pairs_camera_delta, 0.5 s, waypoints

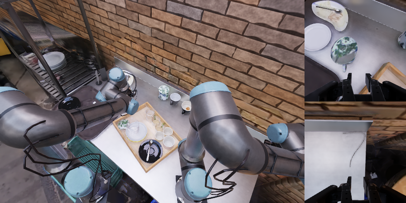R 623 285 806, -1 62 79, 79 48 -37, 30. L -168 -35 1052, 5 34 94, 99 13 -9, 34. Camera 958, 1 -62 -79

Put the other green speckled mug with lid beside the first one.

R: position x=+0 y=+0 z=+0 grip=+1 | L: position x=-39 y=+23 z=+71 rotation rx=+1.1 ry=+0.1 rz=+0.4 grip=-1
